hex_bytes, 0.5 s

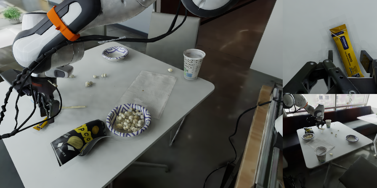R -352 462 460, -19 95 -23, -75 1 67, 51. Camera 482, -2 62 78, 100 3 0

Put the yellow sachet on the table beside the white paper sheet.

7F17EE82F8087FF809DCE
